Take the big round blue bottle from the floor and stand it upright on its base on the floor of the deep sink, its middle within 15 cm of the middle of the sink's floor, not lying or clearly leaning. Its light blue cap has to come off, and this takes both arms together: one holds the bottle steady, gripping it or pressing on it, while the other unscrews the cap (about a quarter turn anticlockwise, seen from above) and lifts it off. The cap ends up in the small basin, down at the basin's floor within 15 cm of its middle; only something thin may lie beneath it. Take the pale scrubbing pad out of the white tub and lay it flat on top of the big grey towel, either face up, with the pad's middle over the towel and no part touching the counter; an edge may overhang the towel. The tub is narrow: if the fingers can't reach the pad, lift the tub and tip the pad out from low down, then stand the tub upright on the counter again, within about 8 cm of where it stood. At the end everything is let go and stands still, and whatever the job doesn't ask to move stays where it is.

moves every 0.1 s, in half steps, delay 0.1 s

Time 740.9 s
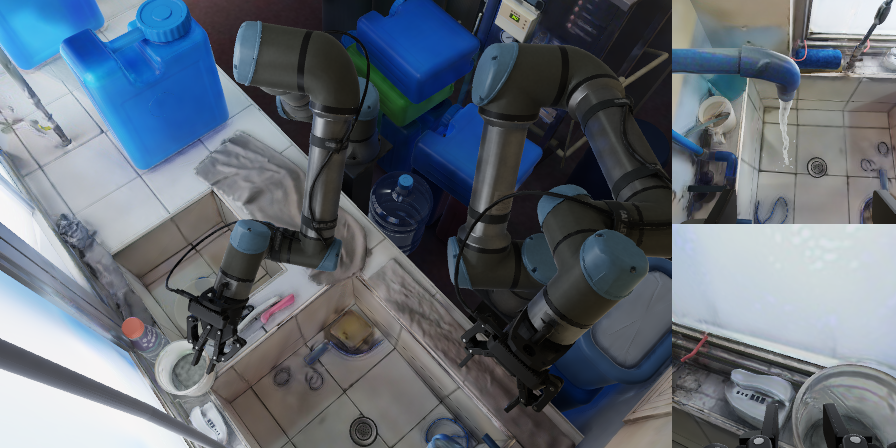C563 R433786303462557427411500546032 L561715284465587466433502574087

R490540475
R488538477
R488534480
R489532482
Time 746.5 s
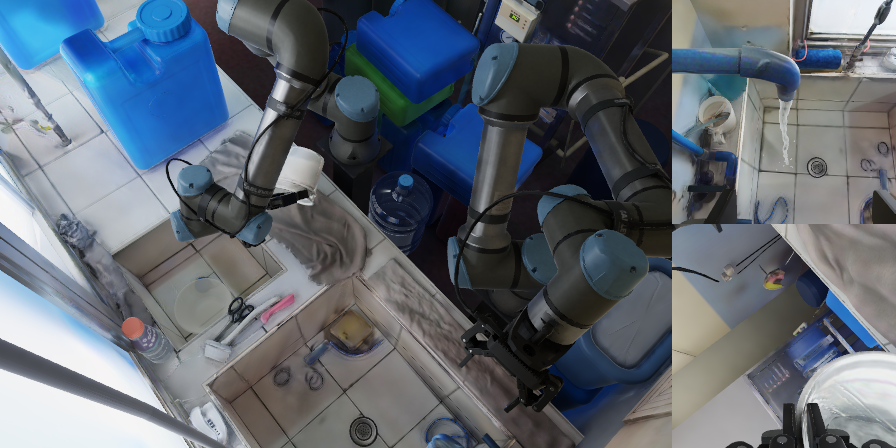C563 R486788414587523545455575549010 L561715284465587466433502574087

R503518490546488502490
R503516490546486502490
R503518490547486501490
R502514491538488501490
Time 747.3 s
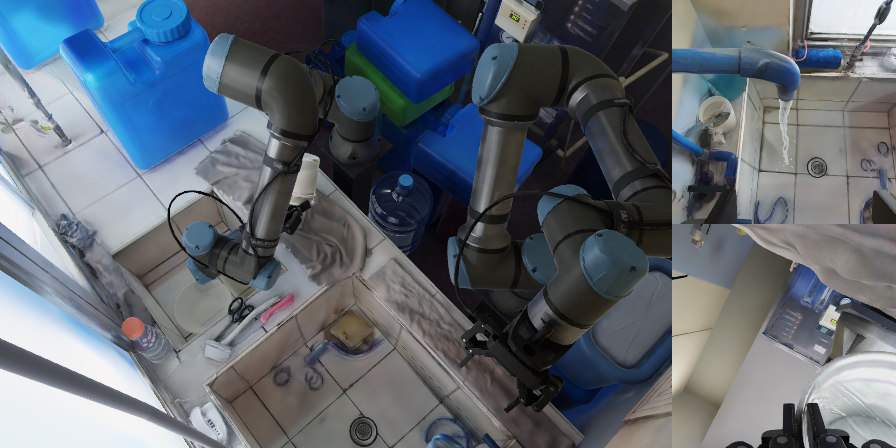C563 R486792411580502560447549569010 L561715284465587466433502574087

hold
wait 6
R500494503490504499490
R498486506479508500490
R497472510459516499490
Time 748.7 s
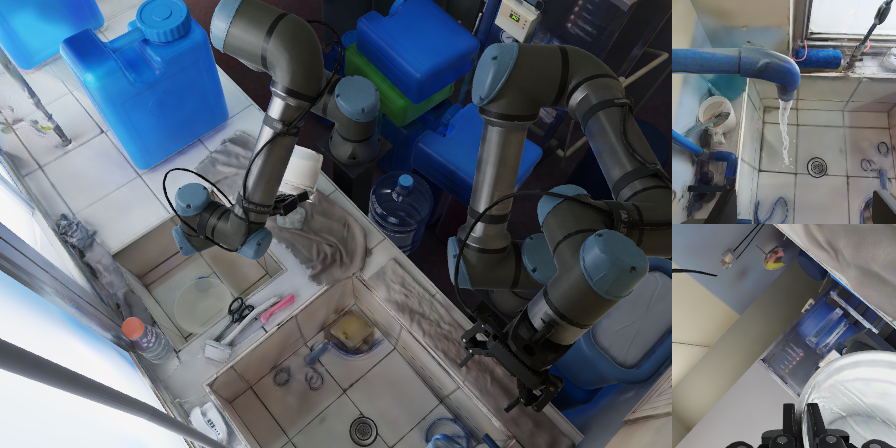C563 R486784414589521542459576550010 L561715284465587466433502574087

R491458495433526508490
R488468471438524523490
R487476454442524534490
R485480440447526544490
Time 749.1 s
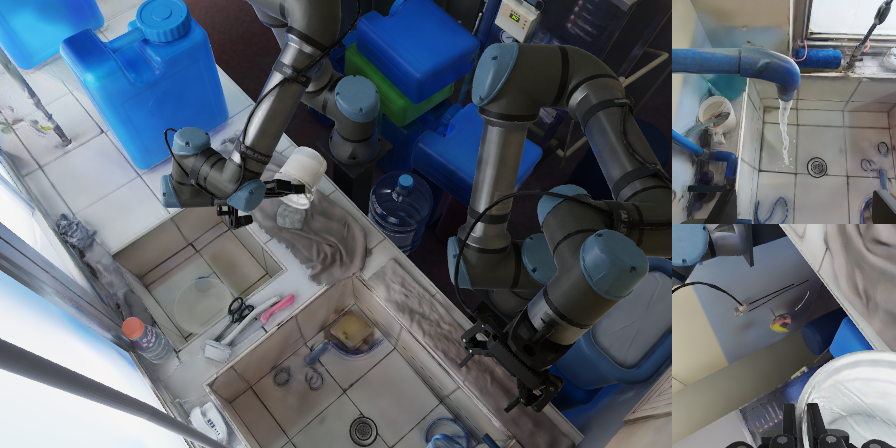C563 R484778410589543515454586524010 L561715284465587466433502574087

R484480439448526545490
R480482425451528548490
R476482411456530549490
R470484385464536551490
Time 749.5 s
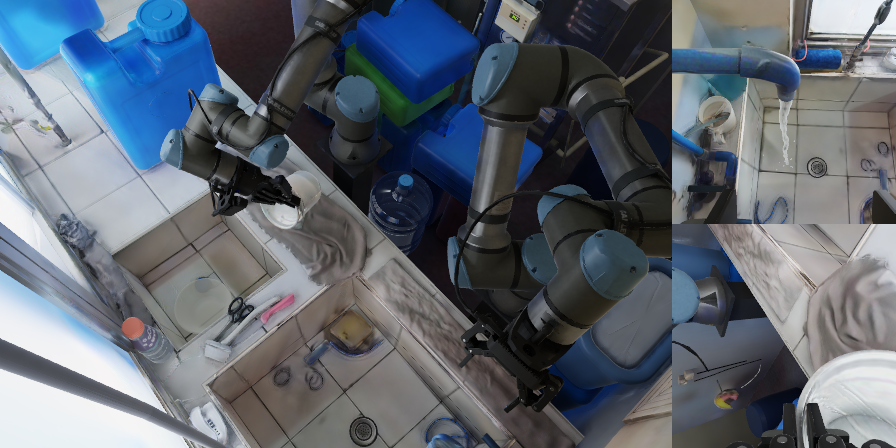C563 R480776396571568483432573508010 L561715284465587466433502574087

R464484367470542551490
R460486350478546550490
R460486347481548550490
R458488343482548548490
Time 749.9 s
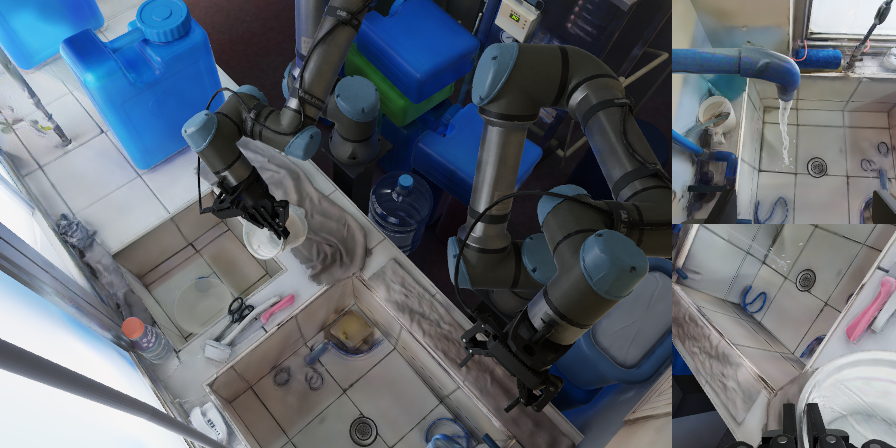C563 R473773370538581456416550520010 L561715284465587466433502574087

R457490344482546548490
R449496348482540545490
R442500350481536544490
R428510357479528540490
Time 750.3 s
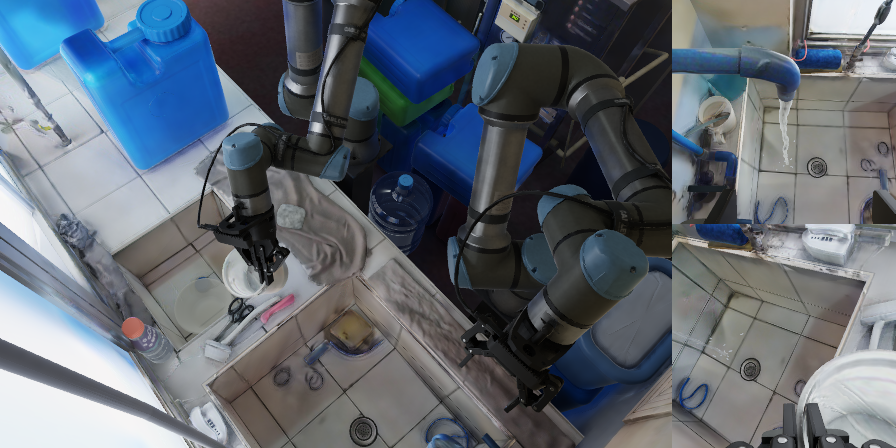C563 R463773342499581441412527539010 L561715284465587466433502574087

R421514359479520540490
R410522368479512537490
R409528372480508536490
R416530392481504528490
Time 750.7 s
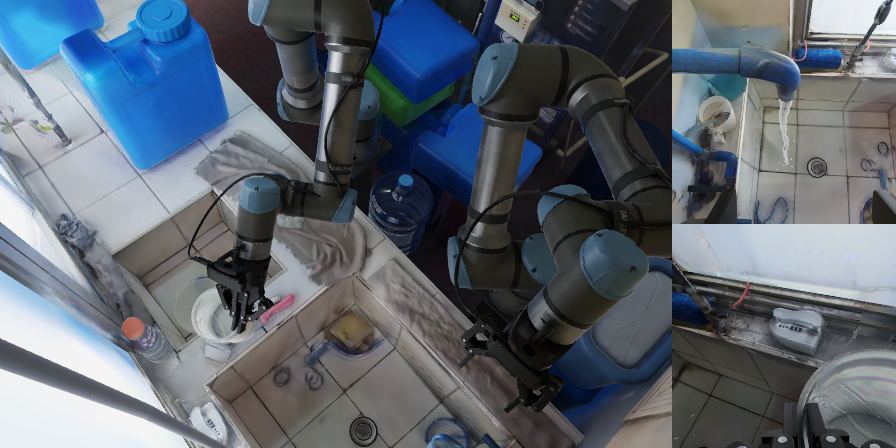C563 R448777317474569433412511545010 L561715284465587466433502574087

R425528407485504524490
R436530430490502515490
R443534443495502509490
R453538460
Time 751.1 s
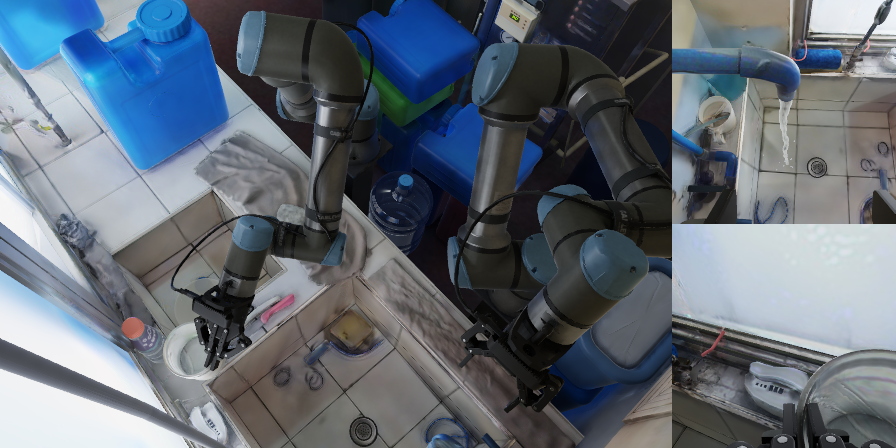C563 R436783302466561429411504546010 L561715284465587466433502574087

R462540467
R476540479
R485538490
R494534498
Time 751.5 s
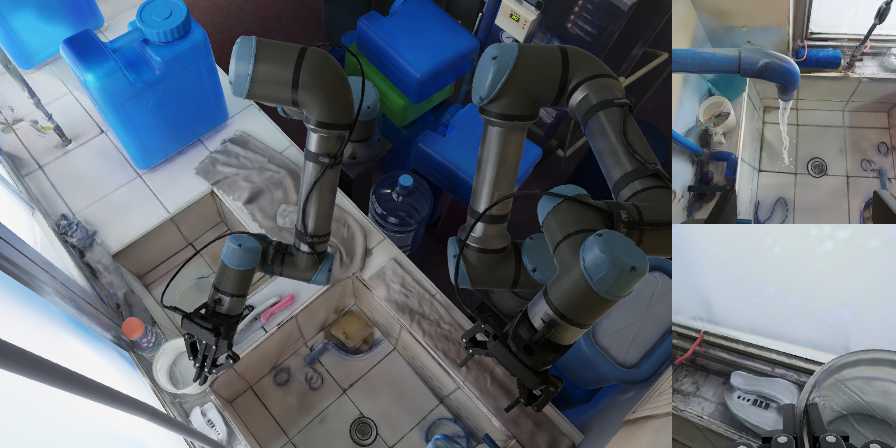C563 R431791298465561429411504546010 L561715284465587466433502574087

R496530499
R498518499
R497506500
hold
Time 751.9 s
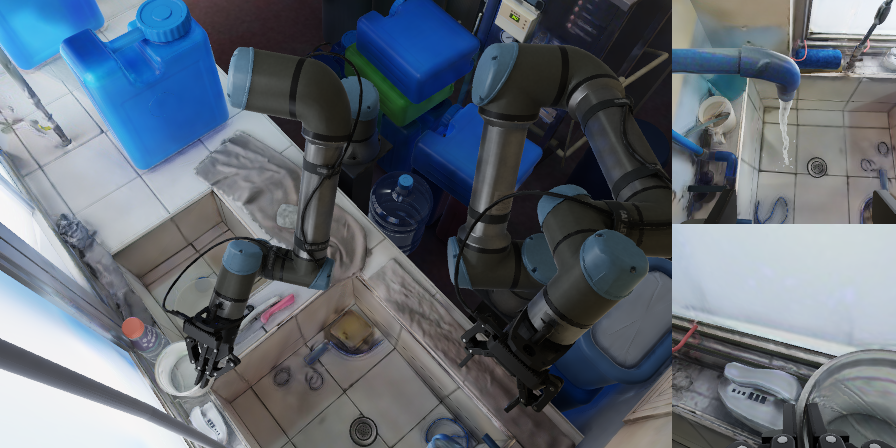C563 R431795297465561428411504546010 L561715284465587466433502574087

hold
R499500502500500500524
R499500502500500500524
R499500502500500500524
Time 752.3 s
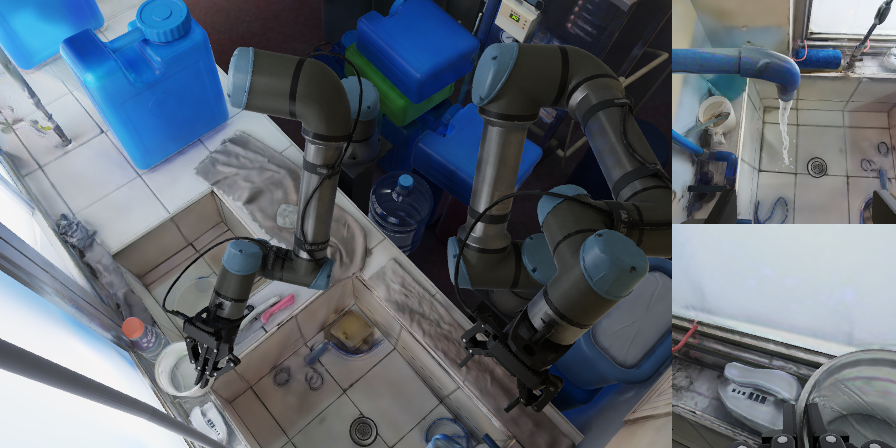C563 R430795297465561428411504546020 L561715284465587466433502574087

R499500502500500500514
hold
hold
hold
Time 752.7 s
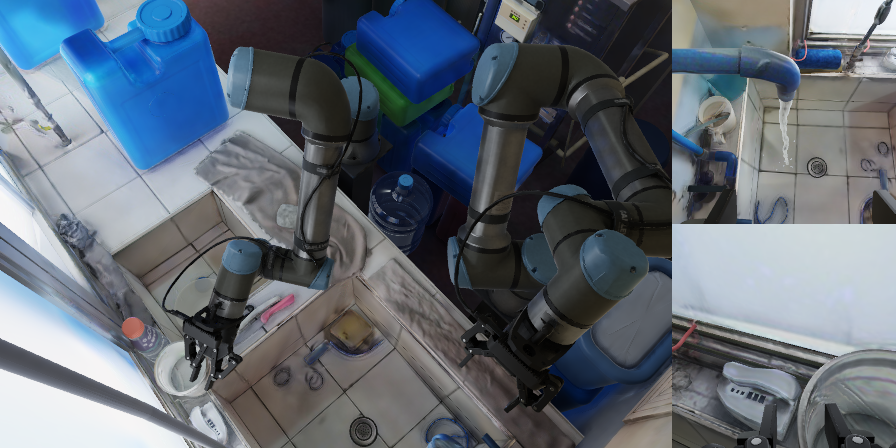C563 R430795298465561428411504546035 L561715284465587466433502574087

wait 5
R505486507 L493506520501504498500
R508472515 L489512541501510498500
R515452529 L478522578503518497500
R521442534 L472528600501524496500
R528424545 L463536629502530494500
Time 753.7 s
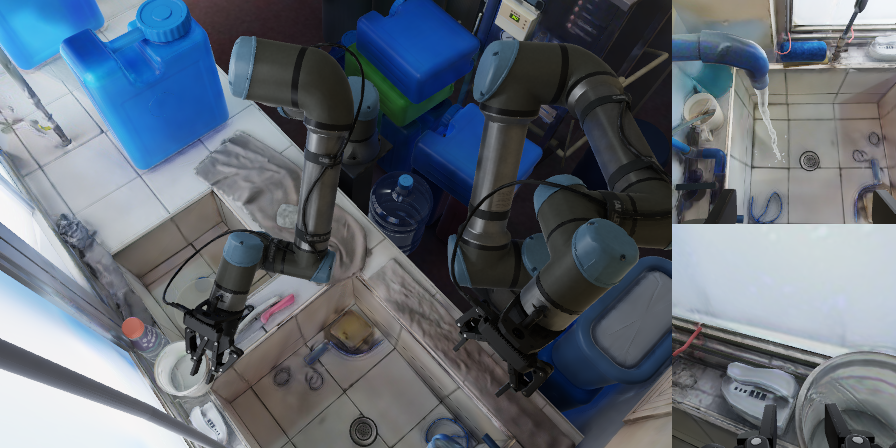C563 R432788302465561428411504546035 L558719296463588470440502580087

R529414549 L461540641504534493500
R536414562497494500500 L459542649505536491500
R541422569494490500500 L459542649504536493500
R552440581490480502509 L463544650504534493500
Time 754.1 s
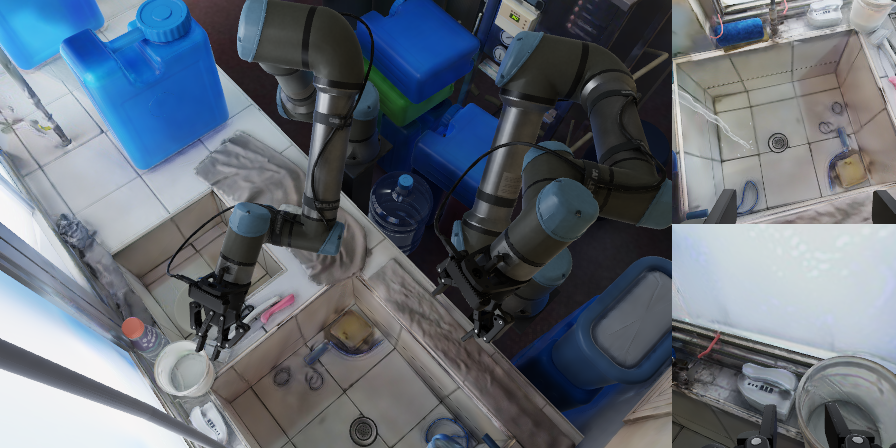C563 R438774313467560427410504543035 L550726322462591480459503591087

R556452588487474502509 L466544650504534493500
R561470595483466504517 L475546649504536493500
R561476595482464503508 L480550649502536494500
R563484596482464503516 L493554649502536494500
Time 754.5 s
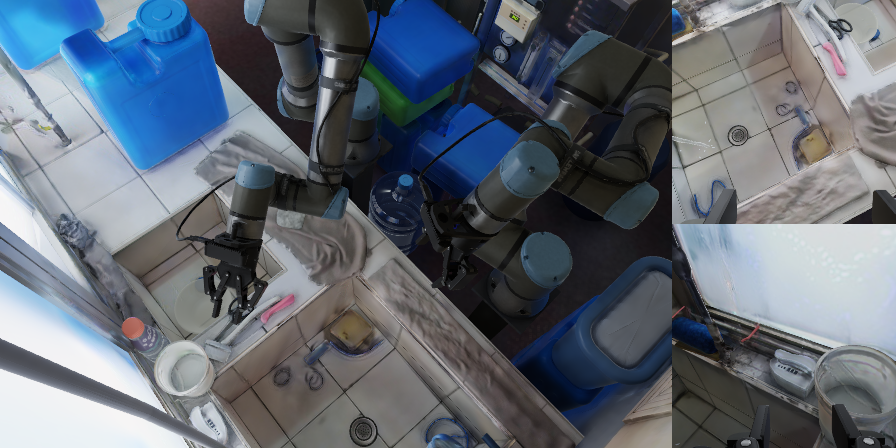C563 R449767330482552416403506525052 L545734350463592491481502598087

R563486596482462503509 L499556649501534493500
R563488599482462503517 L511558647501534493500
R561488597480462504509 L517562646501534493500
R564488597482462503517 L525564643500536494500
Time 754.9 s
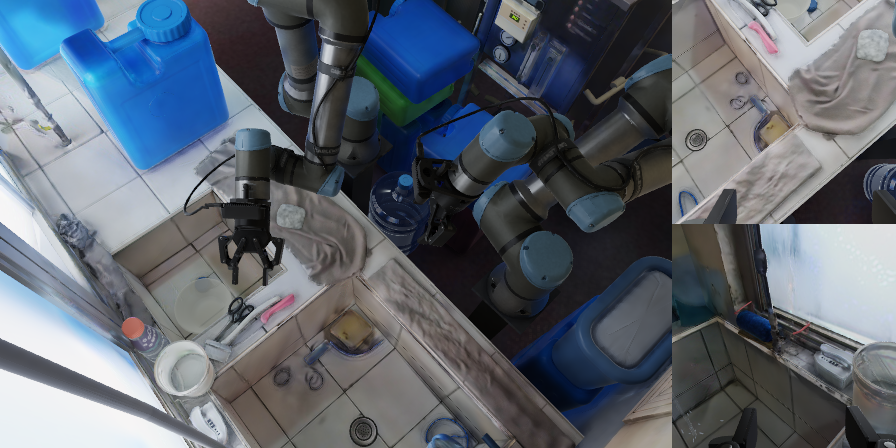C563 R461764348502541409400506500069 L546745378466594500503502600087

R564488597482462506509 L529566641500536494500
R561488595483464504515 L539566639500534494500
R558488589483466504507 L543568637498532493500
R544492569487474502510 L550568635498532493500
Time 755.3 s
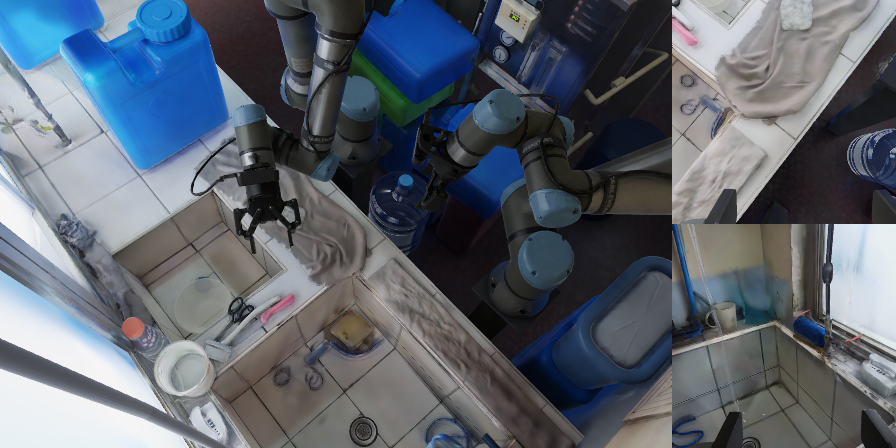C563 R473762365523531408403502476084 L553757403470595506525501597087

R534496550490480502500 L551570634498532493500
R516498524494490500500 L535546582500520497500
R505500510 L515520534498508499500
hold
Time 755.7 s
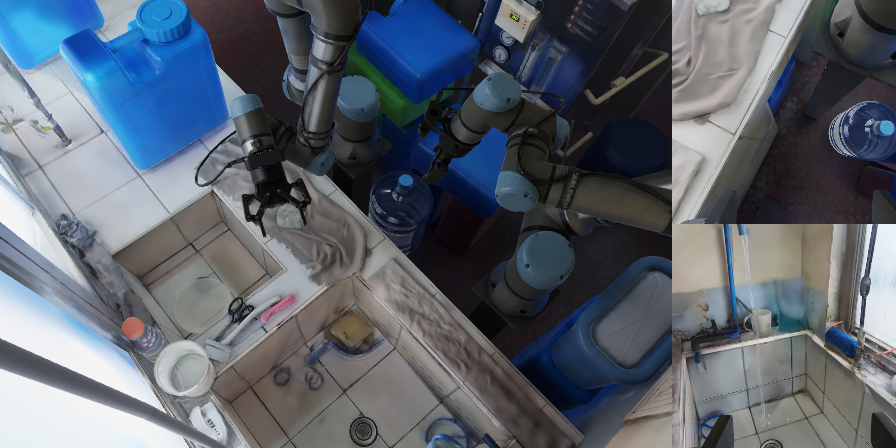C563 R477762372531527409405500468087 L559766420473596510539502592087

hold
hold
hold
L521528547500512497500
L543554595500524497500
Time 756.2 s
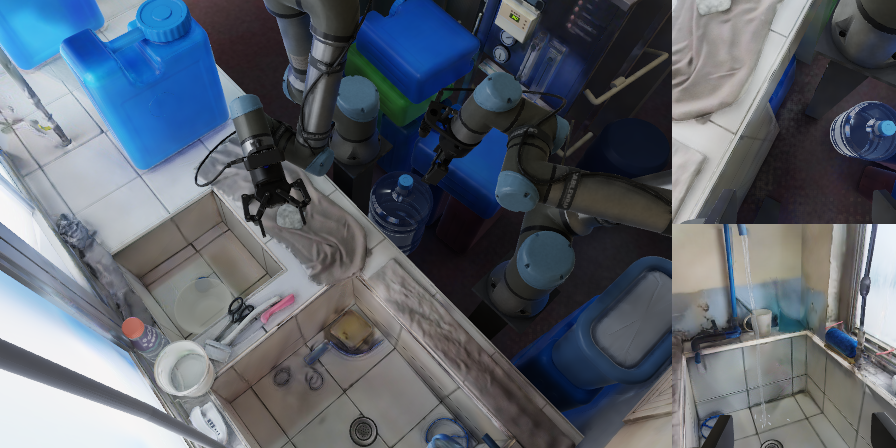C563 R477762371531527409405500468087 L560766422474596510540502592087

L559580627498530496500
L558584623498528496500
L552594618497526495500
L549600615498528496500
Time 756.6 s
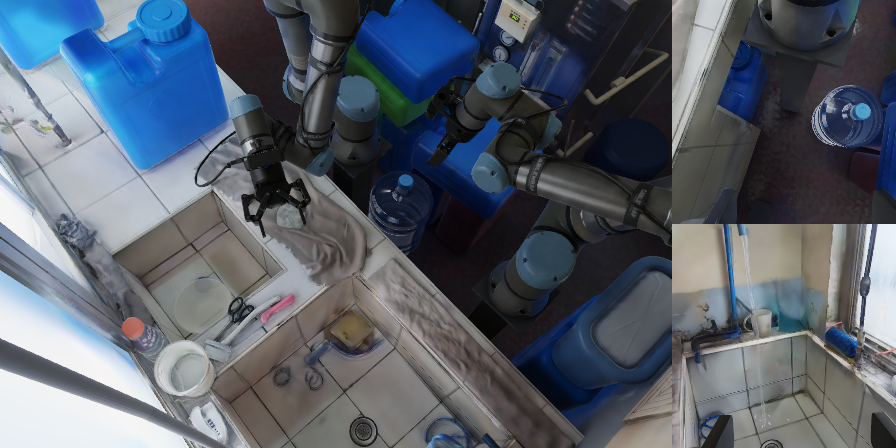C563 R477762371531527409405500468087 L570781445479597513556501583087

L543608610498524496500
L538612606498522496500
L530620600498520496500
L526622596498518499500
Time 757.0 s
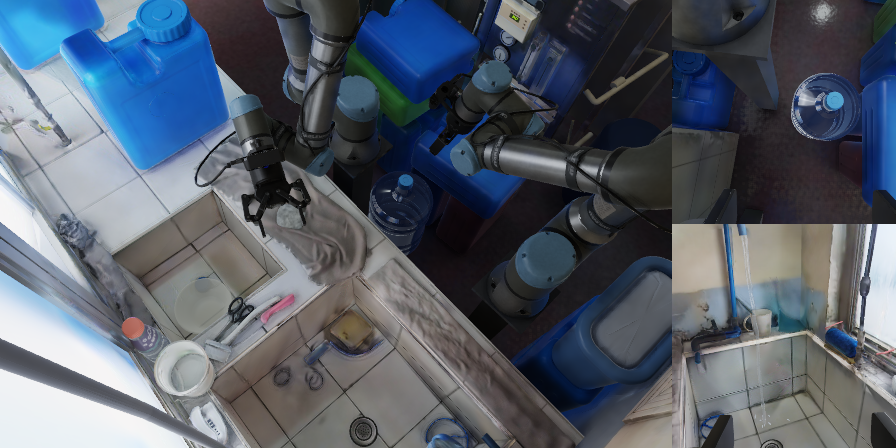C563 R477762371531527409405500468087 L577802465483597515568500573087

L520630588498516499500
L515634581498512499500
L506640573500510497500
L501644567500508497500
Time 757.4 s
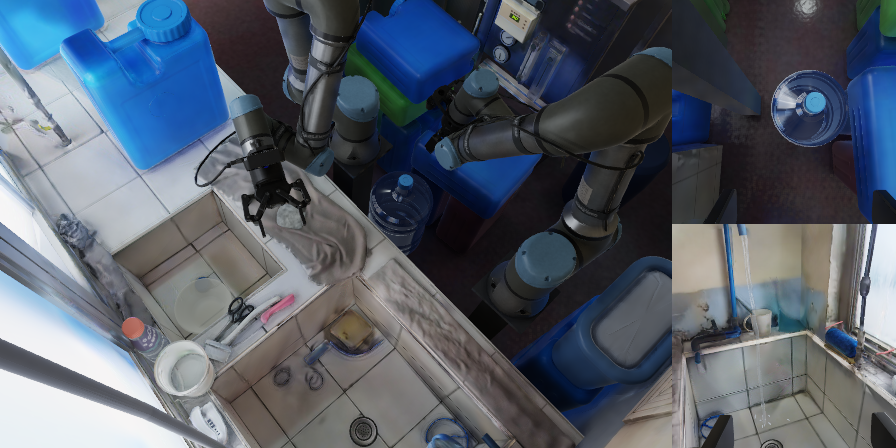C563 R477762371531527409405500468087 L580826480485598516574500567087

L495648559498506499500
L491650550
L487652546
L485652542
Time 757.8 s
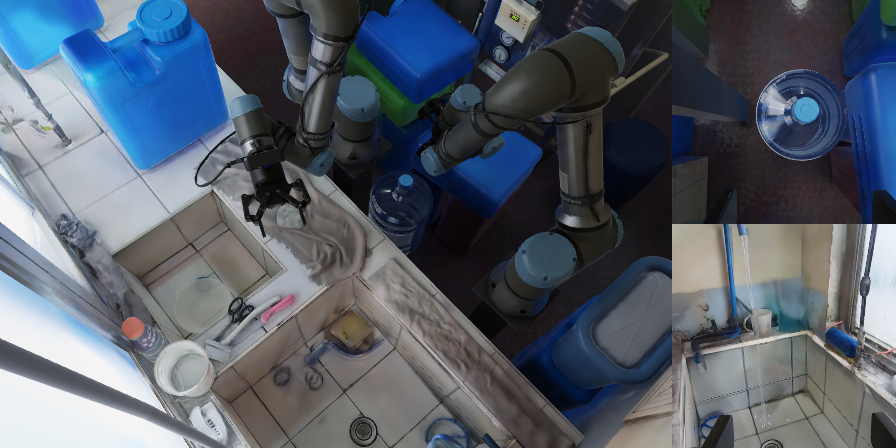C563 R477762371531527409405500468087 L578853490486598515576500565087

L483652541
L482652540
L482652540
L483652541
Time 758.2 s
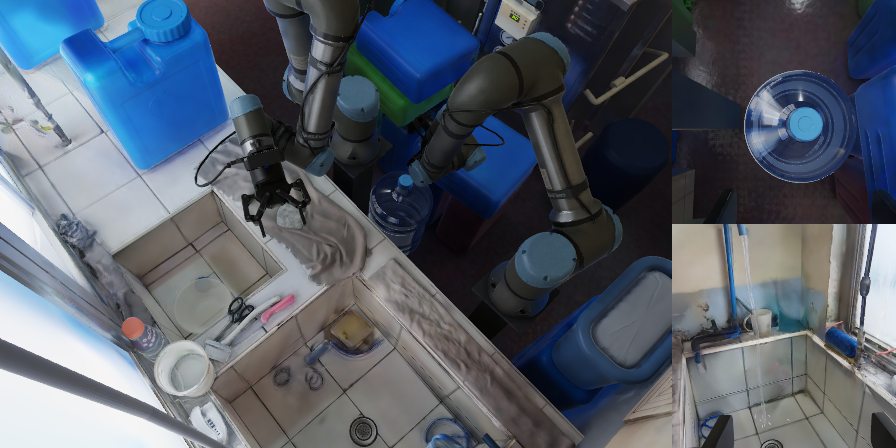C563 R477762371531527409405500468087 L575881498486598515576500565087

L486636535
L487620531
L492586522
L494564516
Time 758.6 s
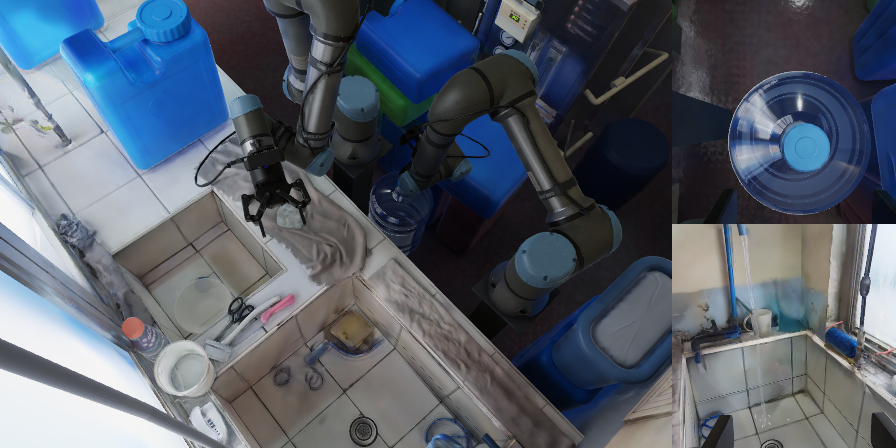C563 R477762371531527409405500468087 L572904504486598515576500565087

L499530507
L499512502
hold
hold
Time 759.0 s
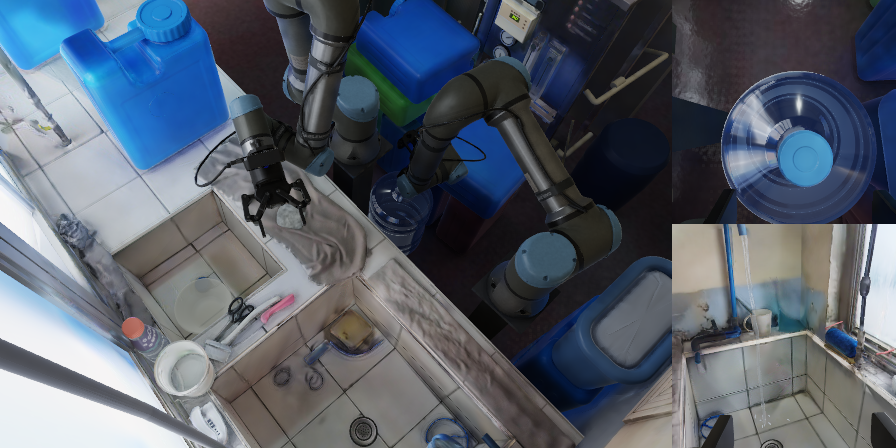C563 R477762371531527409405500468087 L572907505487598515576500565087

L500518503
L500536506
L500562513
L501574514
L500572513
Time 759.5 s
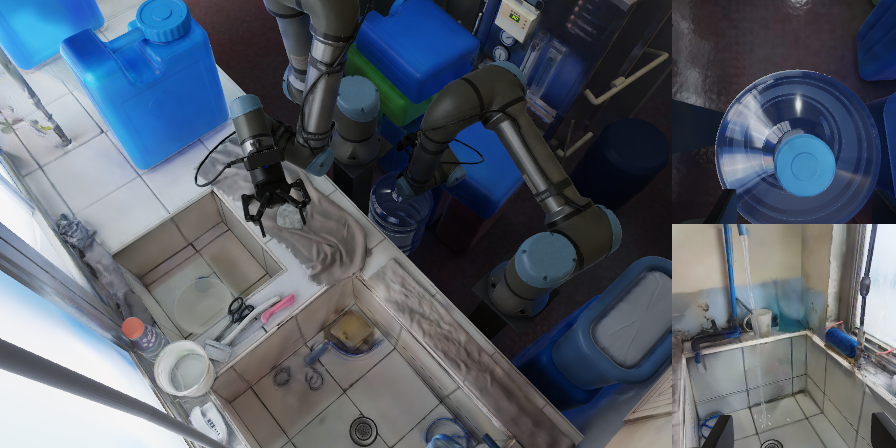C563 R477762371531527409405500468087 L572916507486598515576500565087

L501558508
L498546509
L496544507
L496540505
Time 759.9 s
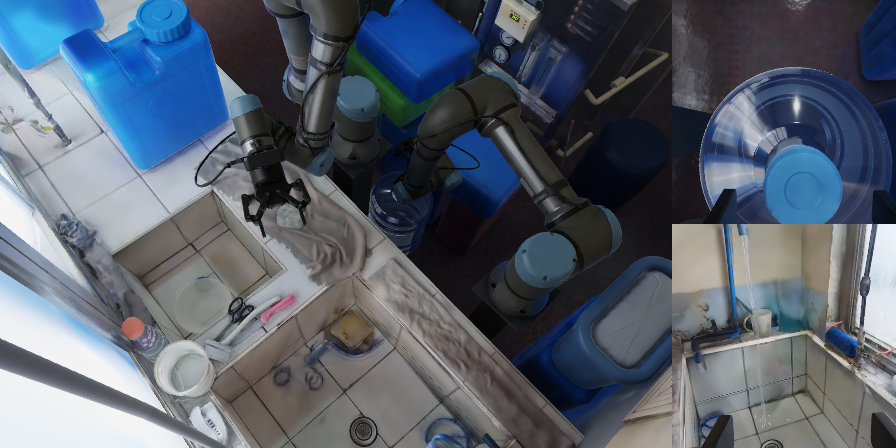C563 R477762371531527409405500468087 L571926509486598516576500565087

L497536503
L497522500501502498460
L498510499501502498460
L500502497500500500460
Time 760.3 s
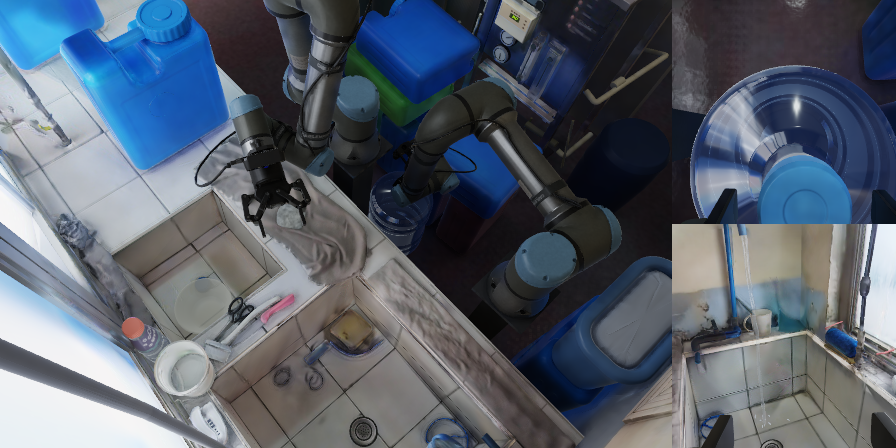C563 R477762371531527409405500468087 L570930510487598516576499565068

L503502497500500500460
L503502497500500500460
L501502498500500500460
L501502498500500500460
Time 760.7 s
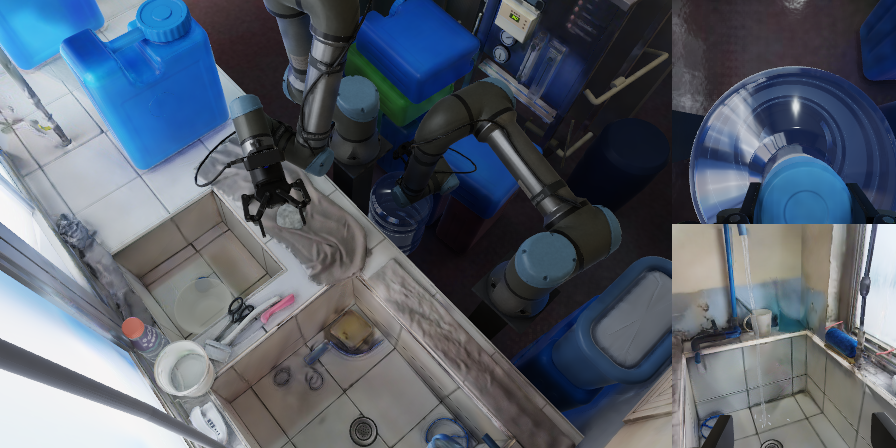C563 R477762371531527409405500468087 L571930509487598516576499565057

hold
hold
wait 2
L501492498
L501482498
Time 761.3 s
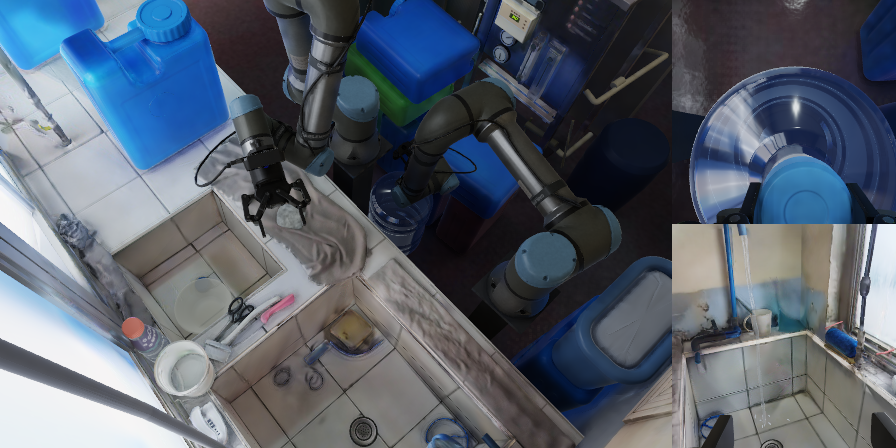C563 R477762371531527409405500468087 L571930509487598516576499565057

L501458498
L496438505
L496412507
L495398506
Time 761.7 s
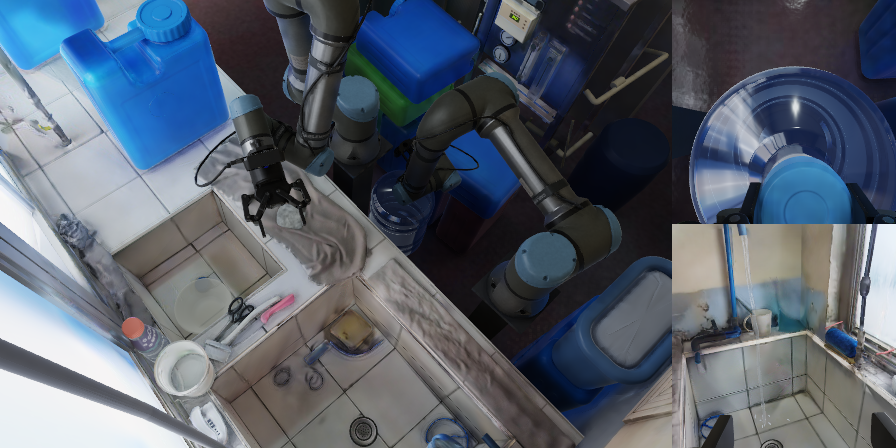C563 R477762371531527409405500468087 L571922508487598516576500565057

L501374496
L506362487502498501490
L517352467502496501490
L523350454500494500490
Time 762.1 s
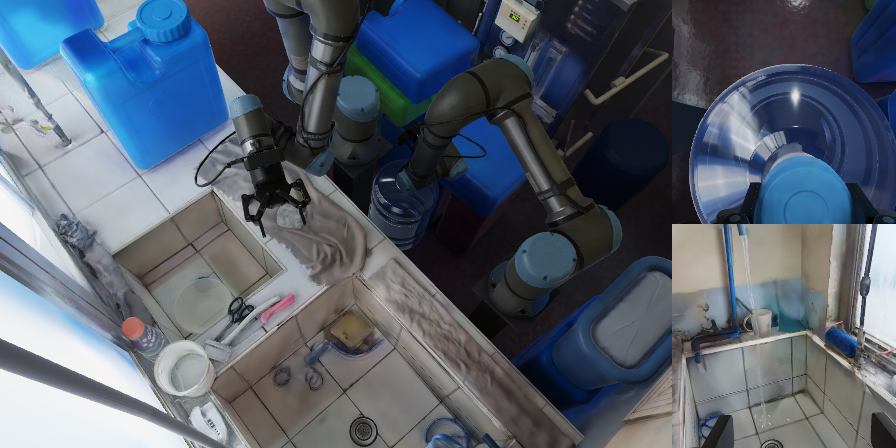C563 R477762371531527409405500468087 L573898505487598515575500566057

L531352439500494500490
L533356436502494501490
L536360431502492501490
L534360429502492501490
